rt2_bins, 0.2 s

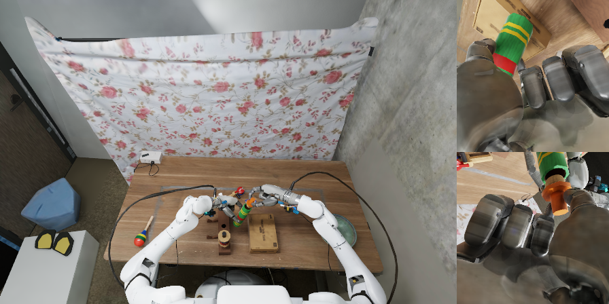R 480 -51 332, -22 75 -63, -97 -24 5, 17, tips -54 -149 232, -53 -175 233, -29 -144 135, -8 -146 131, 11 -151 124. L 458 2 206, -42 -35 -84, 90 -24 -36, 34, tips -68 146 223, -72 195 225, -32 151 125, -12 153 123, 9 160 116. Camera -103 62 1332, 67 0 -75, 0 -100 0

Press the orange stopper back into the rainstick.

0 126 132 121 127 126 128 255 128 128 128 128 128 128 128 128 128 128 128 128 128 128 128 128 128 128 128 128 128 255 128 128 128 128 128 128 128 128 128 128 128 128 128 128 128
